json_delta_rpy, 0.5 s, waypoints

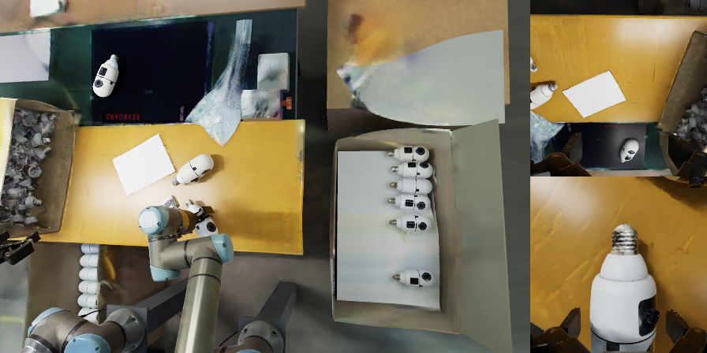R 396 -38 42, -7 -5 -100, 60 -80 0, 87. L 377 307 409, 46 0 -89, -1 100 0, 88. Camera 487 -483 1192, 6 19 -98, 2 -98 -19

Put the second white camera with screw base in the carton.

{"right": {"position": {"x": -1.6, "y": -0.6, "z": -10.7}, "rotation": {"roll": 0.0, "pitch": 0.2, "yaw": -0.1}}}
